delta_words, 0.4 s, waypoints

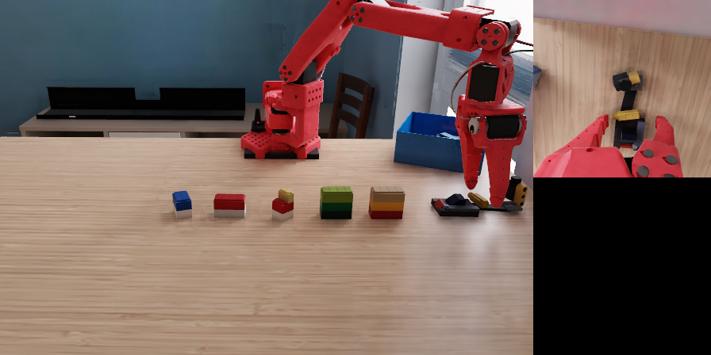R 226 218 489, 2 100 -1, 10 -1 -99, 44. Camera 245, 0 40 92, 100 0 0

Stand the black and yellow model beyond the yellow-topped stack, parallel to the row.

R left 2 down 7 near 7 tipaway 0 close 15
